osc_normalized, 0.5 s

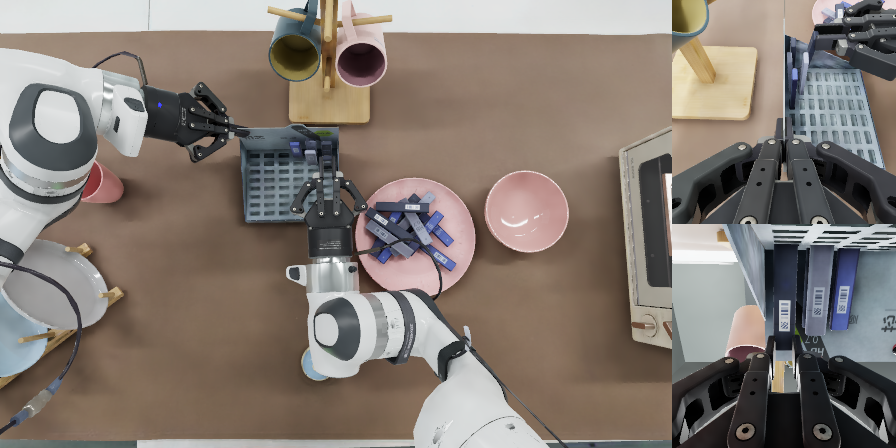R 631 11 110, 100 3 -3, -3 100 -1, 18. L 683 157 132, 1 -77 -63, -100 -1 0, 3. Camera 439 -1 854, 12 0 -99, -1 -100 0

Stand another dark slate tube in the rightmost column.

[0.030, 0.000, 0.005, 0.003, 0.058, -0.001, 0.29, 0.000, 0.000, 0.000, 0.000, 0.000, 0.000, 1.00]
